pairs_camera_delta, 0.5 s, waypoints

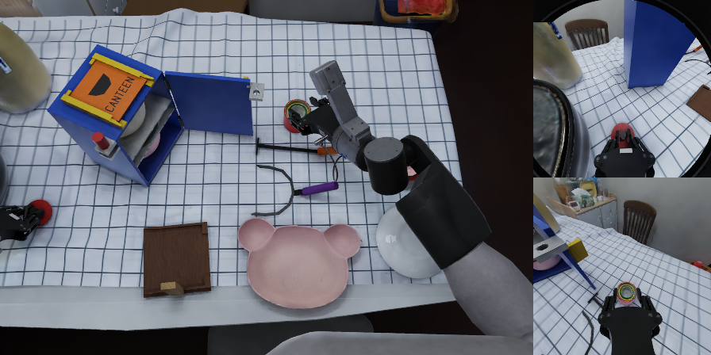R 76 -139 879, -43 -46 78, 85 -48 19, 44. L -466 68 867, 34 -31 89, 87 45 -18, 18. Camera 856, 0 -37 -93

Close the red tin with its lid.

R: position x=+36 y=+24 z=-9 rotation rx=+1.4 ry=-5.9 rz=-15.0 grip=-1 | L: position x=+0 y=+0 z=+0 rotation rx=+0.0 ry=+0.1 rz=-0.1 grip=-10
